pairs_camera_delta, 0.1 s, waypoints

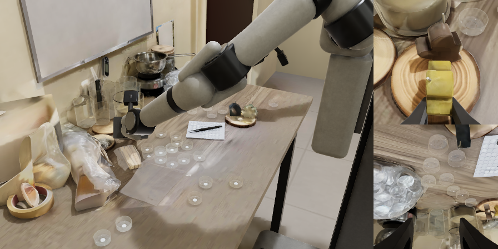R 199 -202 1224, -50 71 50, -17 48 -86, 38. L -167 18 1143, -3 10 99, 100 0 3, 18. Camera 611, 0 -87 -49

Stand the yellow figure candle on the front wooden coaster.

R: position x=-1 y=+0 z=+0 rotation rx=+0.2 ry=-0.3 rz=-0.3 grip=+2 | L: position x=+0 y=+0 z=+0 rotation rx=+0.3 ry=+0.7 rz=-0.2 grip=+14
